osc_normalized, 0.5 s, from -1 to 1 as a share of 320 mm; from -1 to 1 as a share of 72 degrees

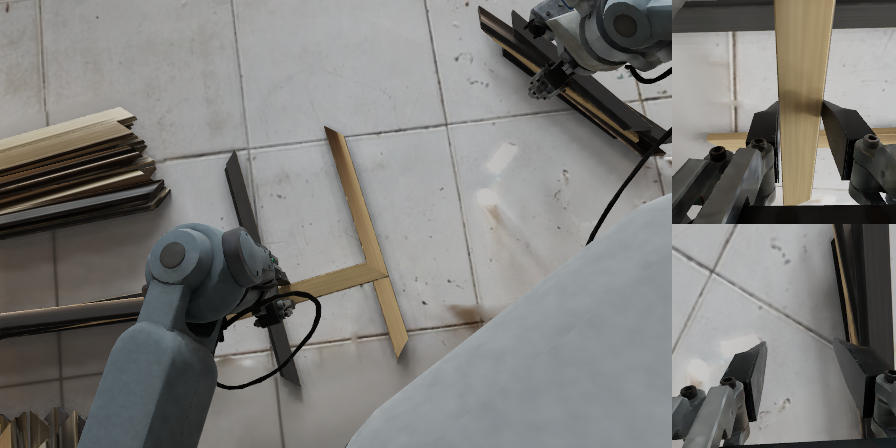R 308 -450 128, 17 2 -99, 8 -100 -1, 46. L 286 -1 105, -8 -24 -97, 94 -35 1, 26. Camera 113 50 1188, 19 -14 -97, -60 -80 0

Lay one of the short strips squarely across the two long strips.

[0.000, -0.185, -0.053, 0.005, -0.008, 0.059, 0.09, -0.066, -0.102, -0.127, 0.001, 0.001, 0.011, 1.00]
